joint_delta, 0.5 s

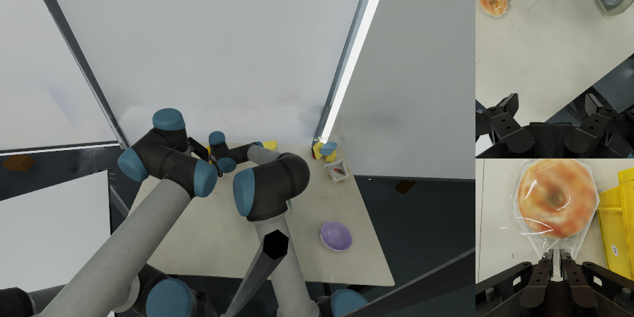R joints -155 -39 73 -128 -91 -76, 648 192 33, 7 2 -100, 98 19 7, 8. L joints -203 -116 116 -89 -90 19, 330 254 355, -1 1 -100, -66 -75 1, 85. Camera -106 52 979, 68 4 -73, 5 -100 0

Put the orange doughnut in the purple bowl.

R514444496566499515492
